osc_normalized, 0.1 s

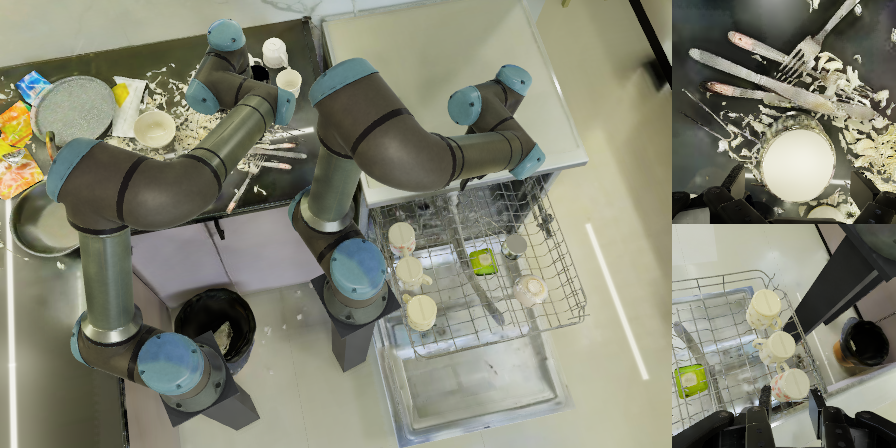R 123 -555 67, -19 41 -89, 58 78 24, 33. L 533 -179 78, 0 0 -100, 23 97 0, 88. Camera -331 16 1489, 32 -17 -93, -47 -89 0

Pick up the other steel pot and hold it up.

[0.000, 0.000, 0.000, 0.000, 0.000, 0.000, 0.25, 0.000, 0.000, -0.035, 0.005, 0.004, -0.005, -1.00]
